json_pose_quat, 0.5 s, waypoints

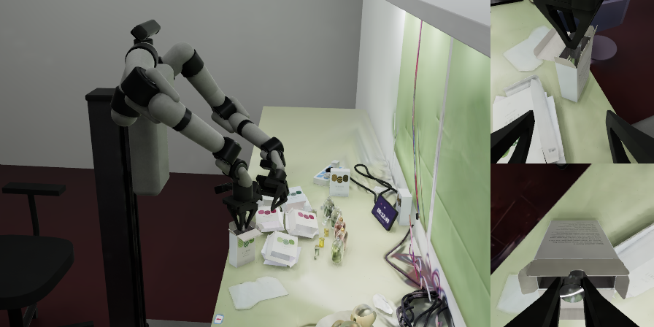R 325 -285 124, 0 1 -100, 70 71 0, 19. L 376 -166 138, -32 -82 -47, -93 37 0, 64. Camera 471 -1756 857, -9 94 -34, 100 9 0
{"right": {"position": [0.325, -0.285, 0.124], "rotation": [0.004, -0.381, -0.925, -0.003], "gripper": 0.019}, "left": {"position": [0.376, -0.166, 0.138], "rotation": [0.423, 0.483, -0.710, 0.290], "gripper": 0.064}}

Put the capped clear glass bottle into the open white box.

{"right": {"position": [0.323, -0.284, 0.107], "rotation": [0.009, -0.380, -0.925, -0.001], "gripper": 0.011}}
